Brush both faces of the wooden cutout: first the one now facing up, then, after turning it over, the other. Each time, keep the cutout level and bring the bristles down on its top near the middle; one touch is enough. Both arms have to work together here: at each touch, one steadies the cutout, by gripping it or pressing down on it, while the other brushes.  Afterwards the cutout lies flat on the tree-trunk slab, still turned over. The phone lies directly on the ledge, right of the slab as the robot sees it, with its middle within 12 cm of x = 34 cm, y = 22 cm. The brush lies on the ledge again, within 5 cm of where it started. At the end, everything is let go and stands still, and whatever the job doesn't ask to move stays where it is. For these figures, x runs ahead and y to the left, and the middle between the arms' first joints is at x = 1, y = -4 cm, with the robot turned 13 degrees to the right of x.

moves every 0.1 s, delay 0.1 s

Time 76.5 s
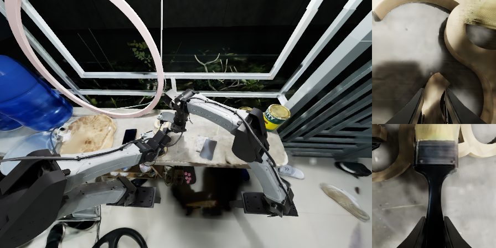C555 R487636334472596504516501599019 L456653314479586547592500540023

R503510498
R503510499
R503509499
R503509499
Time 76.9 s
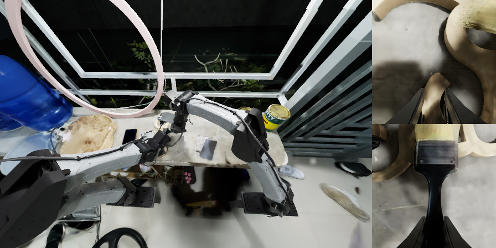C555 R487636333472596504516501599019 L456653314479586547592500540023

R503507499
R503506499
R503504499
R502503499
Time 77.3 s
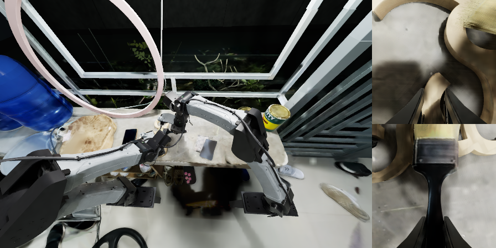C555 R487638333472596503518502598019 L456653314479586547592500540023

R502502500
hold
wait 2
R501485500
R501470500
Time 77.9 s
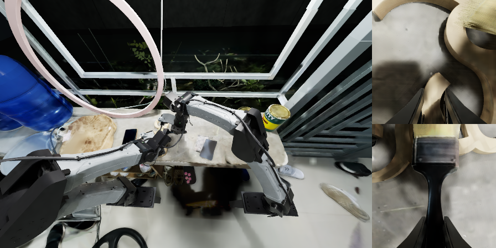C555 R487638333473596503519502598019 L456653314479586547592500540023

R498455503
R492462508505499504490
R495467514507506507490
R503474516507513507490
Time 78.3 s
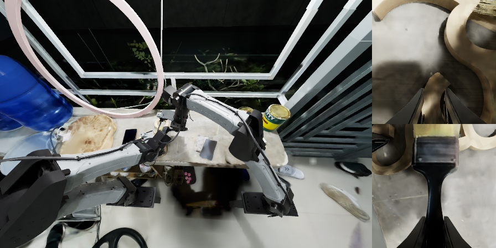C555 R488630332475597501519504598019 L456653314479586547592500540023

R508471518507517507490 L495486498
R512462518507519507490 L491472495500499500490
R511454519508518509490 L490462497
R510455521509519510490 L489459503505498495490
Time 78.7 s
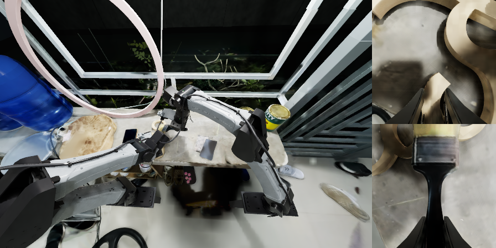C555 R489630334474596506531502595019 L452650310474587542591507540023

R510461520509519509490 L487457507508499493490
R510466518508518508490 L484457508509500493490
R508472519507518508490 L481458508508501494490
R507475521508519508490 L478460508508502495490
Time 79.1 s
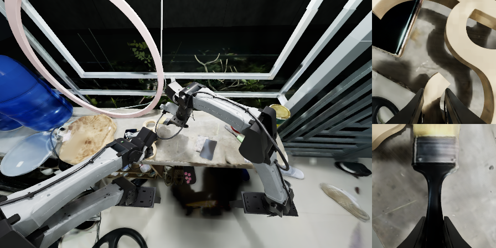C555 R490626338471594516545499589019 L443642306473588539589507545023

R506476521508519508490 L478462507508503496490
R504481520508519507490 L475466509508504497490
R500485521508519508490 L472469511507504497490
R499488521508519508490 L471472511507505498490
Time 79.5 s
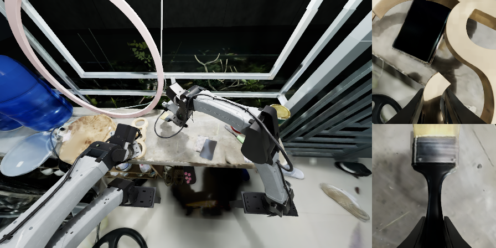C555 R490629343471593524559497581019 L431635304473588538587505550023

R498491520507519508490 L471475513507507498490
R498495521507519507490 L470477515508508498490
R497498520507519507490 L469476519509509499490
R496504519506519506490 L468476520510510500490
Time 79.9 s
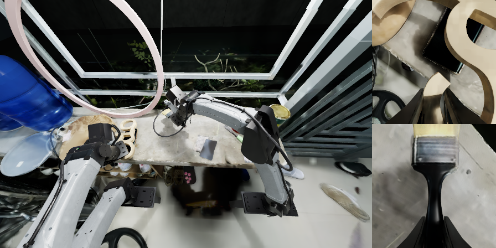C555 R489631349471589535572497569019 L418634302473590535584504555023

R495510517505518505490 L467476522510510501490
R494514516505518504490 L466476521510509501490
R496524512504518504490 L464475522511508502490
R498530510505518504490 L461474522511507503490
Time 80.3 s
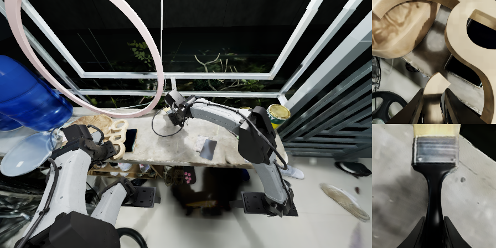C555 R487636353472586544583498556019 L406634302476591534583502555023

R500531508504518504490 L459474522511506504490
R502525507503515503490 L452472521511503506490
R502517506503511502490 L444471520511498508490
R501510507504508502490 L437469518511494509490
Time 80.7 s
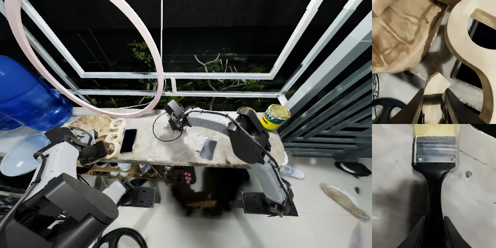C555 R486648354477584549590499544019 L397635304484591537588495548023

R500506506504506502490 L439470515509494509490
R500506505503504501490 L449477514508499506490
R500505505502503501490 L452478516508501506490
R499501505502502501490 L456483516509502506490
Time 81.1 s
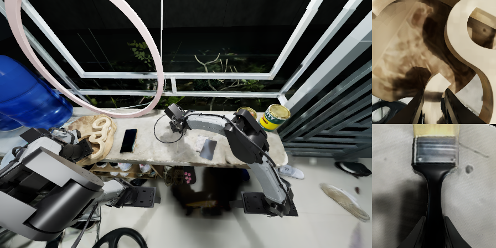C555 R487652354478583551591499540019 L379634304478591536583498556023

R499498505502502501490 L463488516510503506490
R499497505502502501490 L470491515509504506490
R499497505502502501490 L475490515509504505490
R499497505502502501490 L477488514508503506490
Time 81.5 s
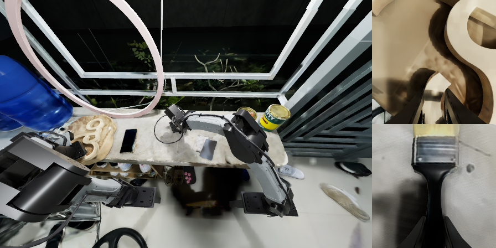C555 R487653354478583551592499540019 L370637304477590537583498556023

R499497505502502501490 L479487512508502506490
R499497504 L483488512507501505490
R499497504 L485491512507501505490
R499497503 L486494511506501505490
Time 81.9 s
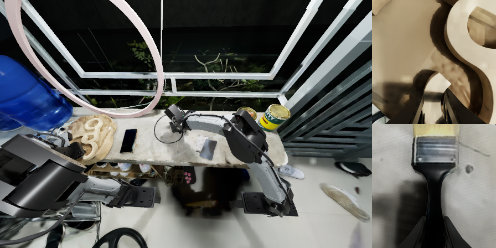C555 R487653355479583552592499539019 L368638304477589539583497556023

R499497502 L486497511506501505490
R498497502 L489501510505502504490
R498497502 L489502510505502504490
R498497501 L490502510505502504490
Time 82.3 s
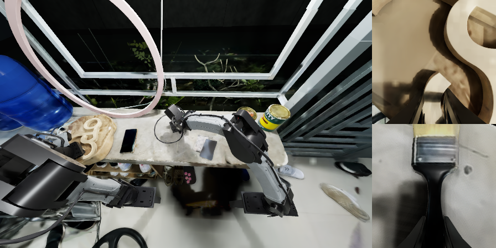C555 R487653355479582552592499539019 L367638304476589540583497556023

R498497502 L490502510504502504490
R498497502 L490502510504502504490
R498497502 L490502510504502504490
R498497501 L490502510504502504490
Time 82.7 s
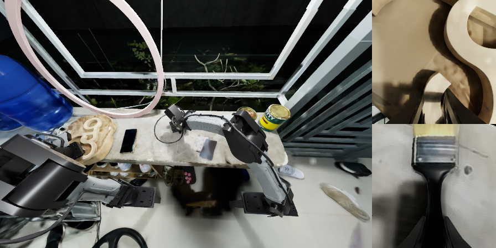C555 R487653355479582553592499539019 L367638304477589540583497556023

R499497501 L490502510504502504490
R499497501 L490502510504502504490
R499498500 L490502510504502504490
R500498500 L490502510504502504490
L490502510504502504490
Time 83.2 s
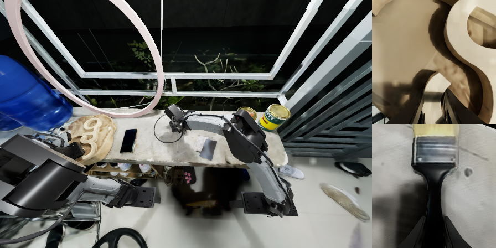C555 R486652355479582553592499539019 L367638304477589540583497556023

L490502510504502504490
L495502505502501502490
L500502500500500500490
R500499500500500500534 L499502500500500500524
R500499500500500500534 L498501501501500501524
R500499500500500500524 L498501501501500501519
L496500500
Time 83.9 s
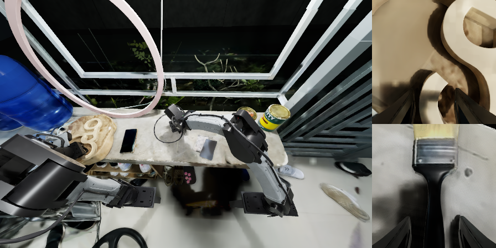C555 R486652355478582553592499539052 L368638305478589541583495555045

L496500500
L496500500
R500482500 L496484500
R500465500 L496467500
R504451494 L496451498501500503500
R508442490503500502500 L494437499504500507500
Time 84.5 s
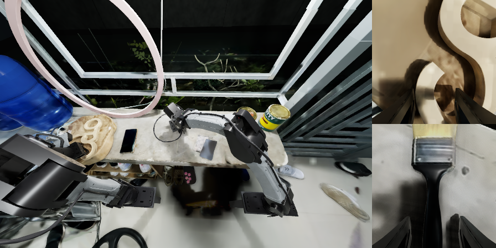C555 R487649354481584551592498539052 L371636302485592536582492556045

R513437482503500503500 L495430498506500511500
R517439476503500503500 L499430496506501511500
R516463479 L497448499506501510500
R511485486 L492464504506501509500
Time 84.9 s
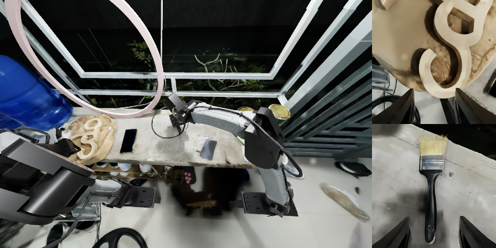C555 R490631351478581554592500539052 L373622299482592536582494557045

R508502491 L493477506505501507500
R508507492497500497500 L494480506505501506500
R507506492498500498500 L493479507505501506500
R506505493 L493479507505501506500
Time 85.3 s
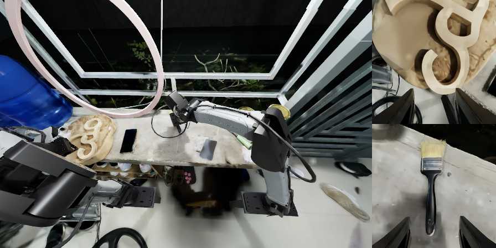C555 R491629350477581554592500539052 L372619299481591537582495557045

R505501495 L495482506505501506500
R502495498 L498488504504501504500
R501494498 L499493504503501502500
R500495499 L499497503
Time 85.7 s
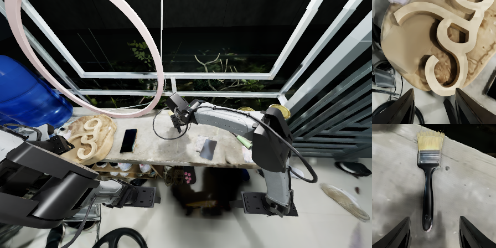C555 R492630348478582553592499539052 L371615300477589539583497556045

L499498502
hold
hold
hold
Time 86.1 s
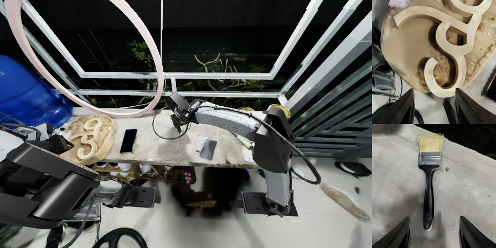C555 R492629348478582553592499539052 L371615300477588540583497556045

hold
hold
hold
hold
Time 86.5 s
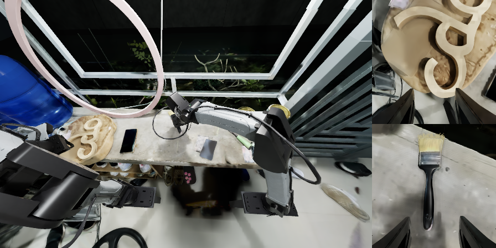C555 R492629348478582553592499539052 L371615300477588540583497556045

hold
hold
hold
hold
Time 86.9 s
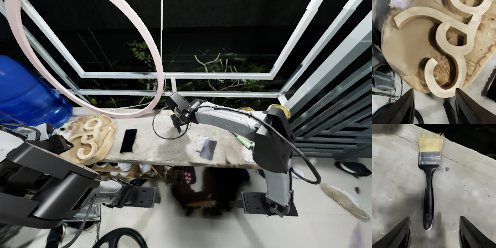C555 R492629348478582553592499539052 L371615300477588540583497556045

hold
hold
hold
hold
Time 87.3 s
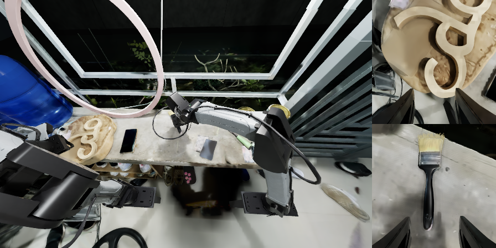C555 R492629348478582553592499539052 L371615300477588540583497556045

done
